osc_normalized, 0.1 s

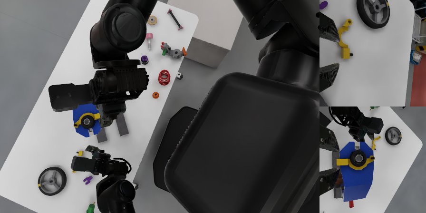R 358 6 368, 35 28 -90, 60 -80 -2, 33. L 447 200 47, 69 14 -71, 19 -98 -1, 44. Camera 161 16 958, 7 -16 -98, -93 -38 0

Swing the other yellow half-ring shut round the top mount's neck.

[0.000, 0.000, 0.000, 0.000, 0.000, 0.000, 0.31, 0.026, 0.003, -0.029, 0.000, 0.000, 0.000, 0.08]
